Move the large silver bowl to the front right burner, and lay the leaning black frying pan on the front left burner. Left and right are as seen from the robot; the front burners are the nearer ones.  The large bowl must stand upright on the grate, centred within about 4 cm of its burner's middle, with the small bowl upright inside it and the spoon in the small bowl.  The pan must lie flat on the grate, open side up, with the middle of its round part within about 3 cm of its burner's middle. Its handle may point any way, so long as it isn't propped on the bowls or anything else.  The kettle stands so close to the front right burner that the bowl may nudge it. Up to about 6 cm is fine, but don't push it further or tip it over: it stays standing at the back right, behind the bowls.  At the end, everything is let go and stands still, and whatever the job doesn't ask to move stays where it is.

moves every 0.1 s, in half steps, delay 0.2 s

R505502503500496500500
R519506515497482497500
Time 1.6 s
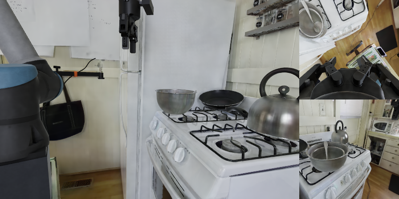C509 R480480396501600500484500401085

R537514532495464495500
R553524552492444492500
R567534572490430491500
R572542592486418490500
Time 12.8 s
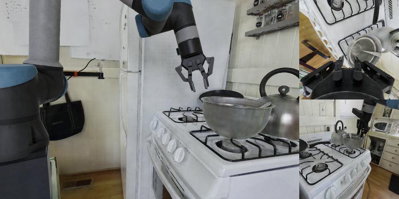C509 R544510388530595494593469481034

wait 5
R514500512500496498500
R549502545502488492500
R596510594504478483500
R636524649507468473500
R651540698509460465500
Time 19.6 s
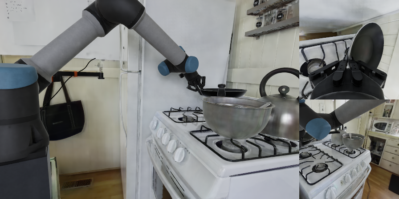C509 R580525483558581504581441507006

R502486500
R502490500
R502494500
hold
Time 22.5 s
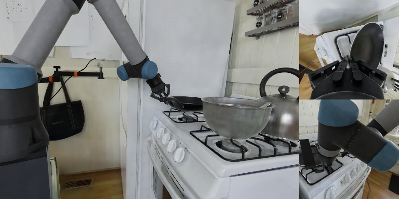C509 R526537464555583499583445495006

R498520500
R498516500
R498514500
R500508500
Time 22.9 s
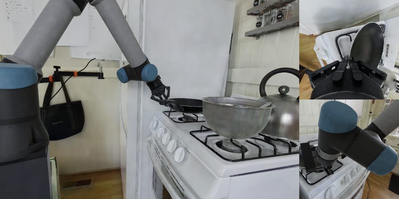C509 R526540464555583499583445496006

R500506500
R500504500500500500528
R500504500500500500528
R498502500500500500528
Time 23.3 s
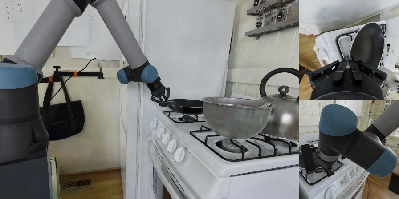C509 R526542464555583499583445495006

R498504500500500500515
hold
hold
hold
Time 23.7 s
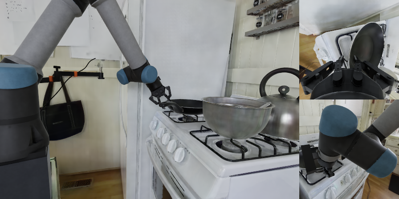C509 R526542464555583499583445495034

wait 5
R484474498
R467450498
R459414482500500500535
R461398468500500500535
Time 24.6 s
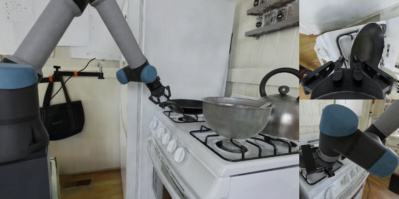C509 R524540463555583499583445495034

R470404464500500500540
R478426472502500500536
R491464485502500500523
R498484493500500498510
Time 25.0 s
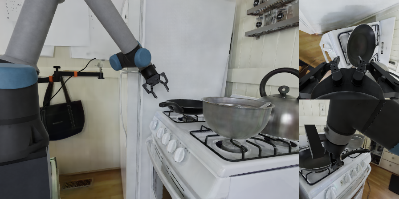C509 R517524459555584499584445496068

hold
R500496498
hold
hold
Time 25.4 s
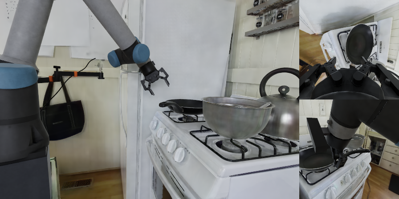C509 R516521458555583499583445495085

hold
hold
hold
hold
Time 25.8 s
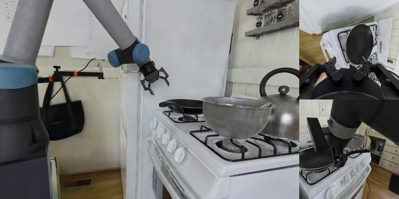C509 R516521457555583499583445496085

hold
hold
hold
hold
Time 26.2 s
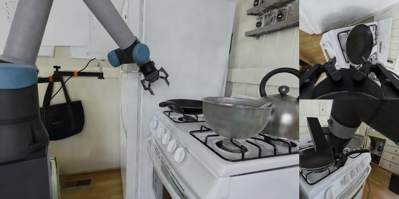C509 R516521457555583499583445496085

hold
hold
hold
hold
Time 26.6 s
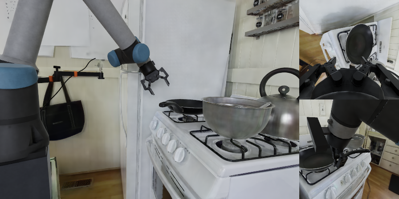C509 R516521457555583499583445495085

done
